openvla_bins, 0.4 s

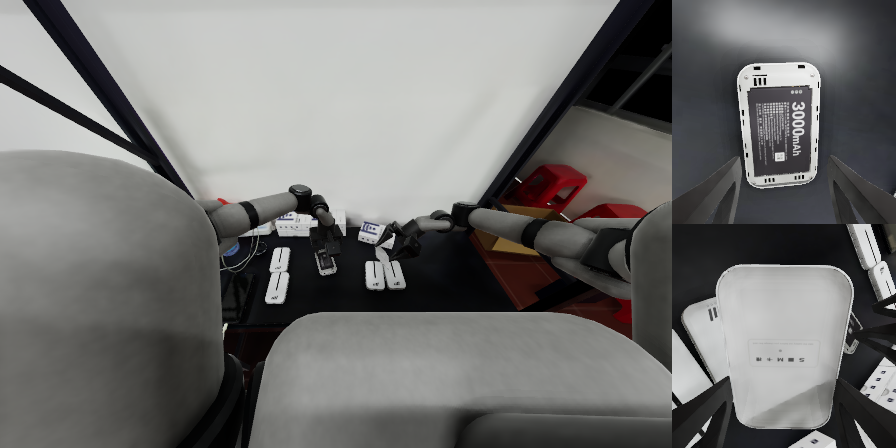R 156 90 607, -69 63 35, -70 -71 -9, 62. L -39 98 673, -7 82 57, -96 11 -27, 55. Base. Camera 608, 0 -70 -72

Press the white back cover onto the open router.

113 120 117 120 120 156 161 128 132 100 121 144 97 225 128 128 127
